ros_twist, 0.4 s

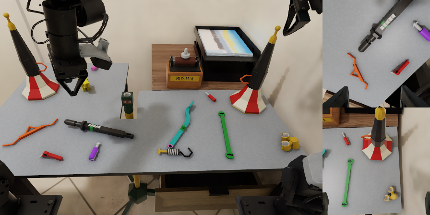R 274 -353 318, 49 -1 -87, 1 -100 2, 98. L 248 208 176, 4 18 -98, -86 -49 -13, 53. Camera -166 -14 465, 75 -2 -66, -1 -100 3

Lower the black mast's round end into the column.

right_twist: {linear: {x: 0.000, y: 0.000, z: 0.000}, angular: {x: 0.00, y: 0.00, z: 0.00}}
right_gripper: {position: 0.098}
left_twist: {linear: {x: 0.004, y: -0.112, z: -0.054}, angular: {x: 0.21, y: 0.15, z: -0.64}}
left_gripper: {position: 0.052}
